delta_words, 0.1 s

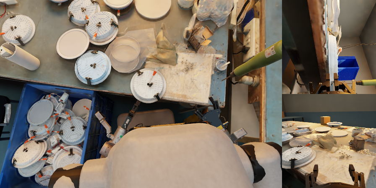R 274 690 81, -46 0 89, 89 0 46, 70. L -16 770 91, 48 -1 87, -1 -100 0, 9. Camera 778, 0 98 18, 100 0 0

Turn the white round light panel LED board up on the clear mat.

R right 0 tipaway 0 L right 8 down 6 away 14 tipaway 1 tipright 1 close 1
